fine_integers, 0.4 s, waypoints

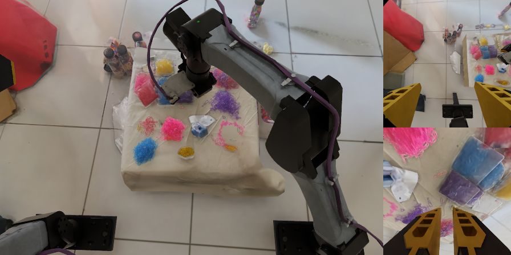R 392 5 49, 5 6 -100, 79 60 8, 15. L 274 356 312, 50 2 -87, 0 -100 -2, 93. Camera 89 1 610, 31 2 -95, 2 -100 -1
39209,544,4900,13847,27941,1275,1536,27404,35637,31243,-30196,93,-8006,9299

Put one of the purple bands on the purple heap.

39301,-877,3074,14047,27938,252,1588,27398,35636,31256,-30195,91,-8010,9300
